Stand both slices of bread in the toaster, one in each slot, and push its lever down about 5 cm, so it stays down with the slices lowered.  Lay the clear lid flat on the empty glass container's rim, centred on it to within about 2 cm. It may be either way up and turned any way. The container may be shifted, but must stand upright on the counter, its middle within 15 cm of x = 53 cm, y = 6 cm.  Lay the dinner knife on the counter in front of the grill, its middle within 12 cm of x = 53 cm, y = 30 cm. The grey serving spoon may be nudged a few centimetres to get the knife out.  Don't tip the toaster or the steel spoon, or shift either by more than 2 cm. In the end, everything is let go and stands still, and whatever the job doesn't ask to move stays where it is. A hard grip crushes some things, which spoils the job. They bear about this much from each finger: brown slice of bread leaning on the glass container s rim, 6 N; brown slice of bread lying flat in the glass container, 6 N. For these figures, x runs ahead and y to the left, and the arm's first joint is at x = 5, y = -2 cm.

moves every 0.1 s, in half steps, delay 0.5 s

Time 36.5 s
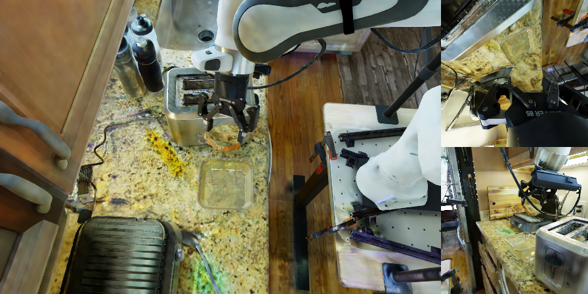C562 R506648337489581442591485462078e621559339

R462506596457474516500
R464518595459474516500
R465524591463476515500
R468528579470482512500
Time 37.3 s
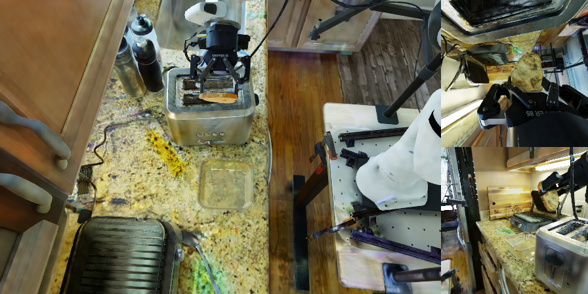C562 R503637355496547412599491491078e601568355

R483518542489492505500
R484518540488494503500
R486520539488494503500
R486520539488494503500
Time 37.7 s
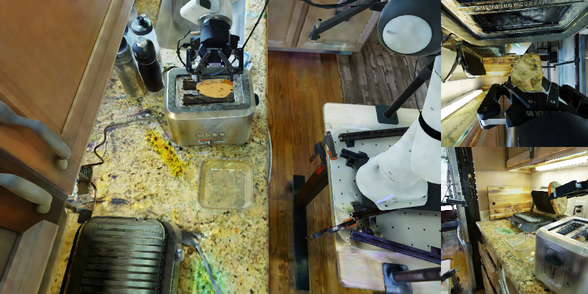C562 R500638363502533406600496500078e591577365

R487522535490496503500
R489522528494498502500
R489522522
R492518517
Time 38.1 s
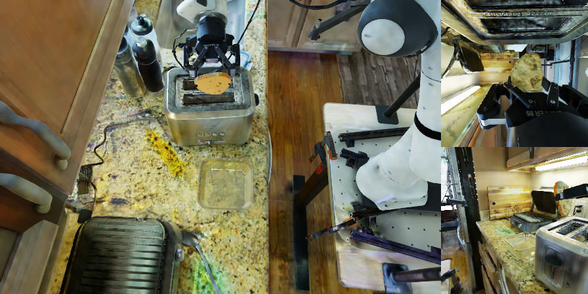C562 R499638366505528404600498504078e587582369

R492516517
R494516516
R494518516
R497514511
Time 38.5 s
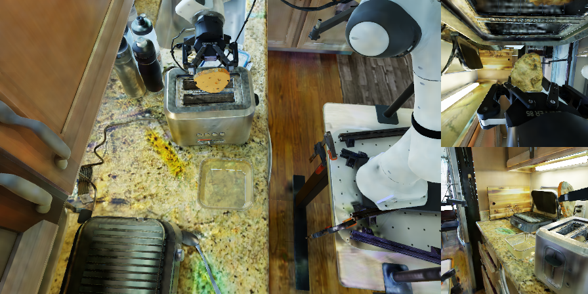C562 R499639368507524403600499507078e585586372

R497510505
hold
hold
R501496498
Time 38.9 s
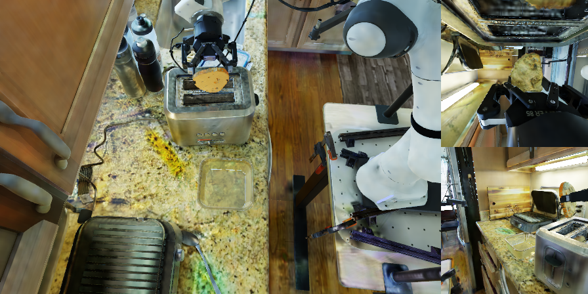C562 R498639369506524403600500507078e584587373

R504498499
R504498499
R504500499
R504500499
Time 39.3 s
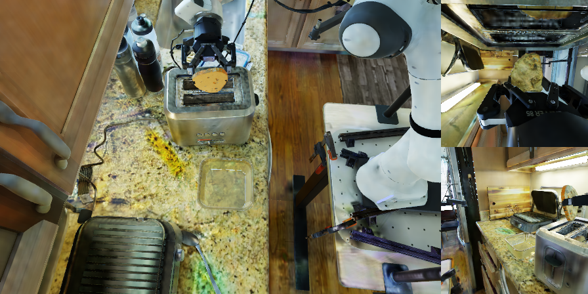C562 R497641371506523403600500506078e583589375

hold
hold
hold
hold
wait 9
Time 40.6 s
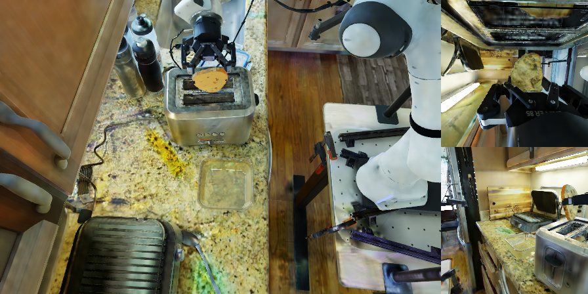C562 R498641371507524403600500507078e583589375

hold
hold
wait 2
R498522499
R498542499
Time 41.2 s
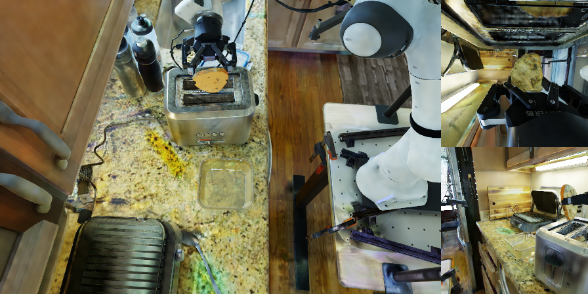C562 R498641370507524403600499507078e583589374

R496562501
R493578504
R490586507504500505500
R488586510504500505500
R488566510504500507500
R488558510508500506500
R488552510512500507500
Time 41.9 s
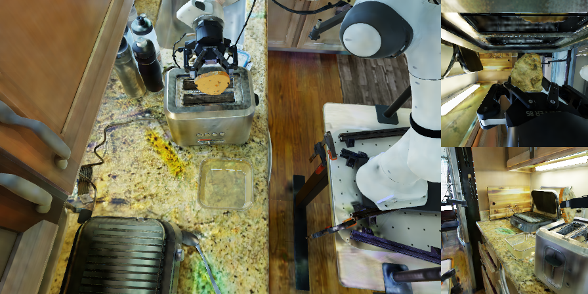C562 R499644370507523403600497507078e583589374

R488548510517500508500
R490544509523498508500
R491540507527498507500
R493534506529500508500
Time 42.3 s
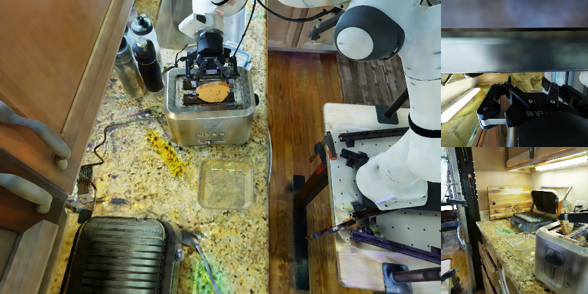C562 R499655371507524403600497506078e581592375

R495522504525500508500
R497520503527500507500
R497524505531500508500
R498524507529500508500
